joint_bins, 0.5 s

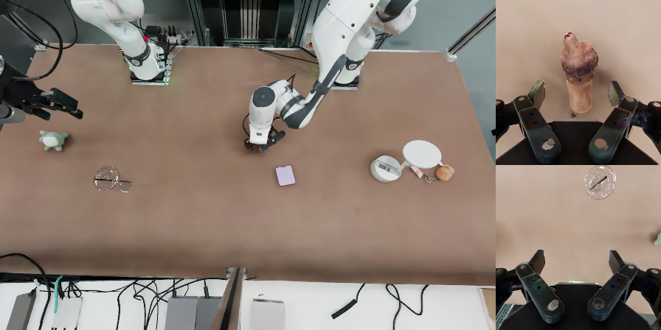R joints 6 -2 -2 -96 2 93 2, 541 -474 437, -6 4 -100, 5 -100 -4, 85. L joints -33 34 -13 -109 9 142 -92, 430 68 42, 0 0 -100, 63 -78 0, 73. Camera 838 24 933, -32 0 -95, -2 100 1

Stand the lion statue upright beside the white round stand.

128 128 128 128 128 128 128 255 127 131 129 128 129 131 127 218
